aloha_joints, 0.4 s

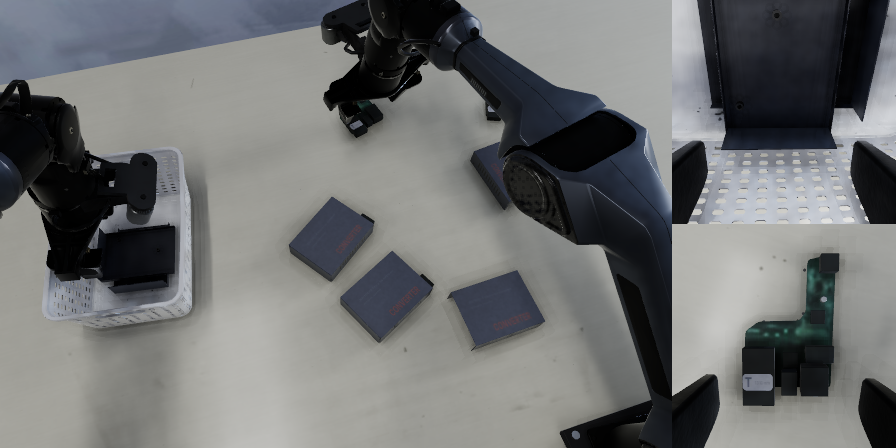R joints 16 146 -132 2 67 -2, 544 -154 51, 24 7 -97, 29 -96 0, 76. L joints -12 121 -89 6 65 83, 405 248 60, -2 13 -99, -99 11 3, 77. Camera 66 21 620, 45 -12 -88, -25 -97 0
[-0.210, 2.114, -1.550, 0.113, 1.143, 1.442, 0.78, 0.287, 2.555, -2.298, 0.040, 1.167, -0.038, 0.76]

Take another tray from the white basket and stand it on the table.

[-0.207, 2.118, -1.549, 0.132, 1.141, 1.444, 0.79, 0.286, 2.551, -2.300, 0.052, 1.174, -0.048, 0.76]
